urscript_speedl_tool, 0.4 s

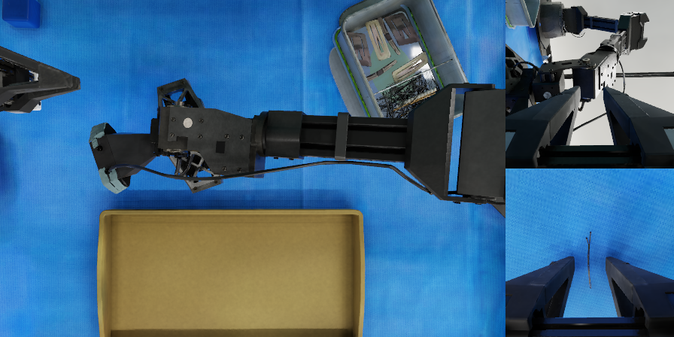R -73 688 43, -1 100 0, -32 0 95, 21. L -189 472 93, 100 0 2, 0 -100 0, 18. Camera 699, 2 100 0, 100 -2 0

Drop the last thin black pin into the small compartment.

speedl(in_tool([0.002, 0.000, -0.001, 0.00, 0.01, 0.00]), a=5) # right
rq_move(255) # right
speedl(in_tool([0.000, 0.000, 0.000, 0.00, 0.00, 0.00]), a=5) # left
rq_move(173) # left
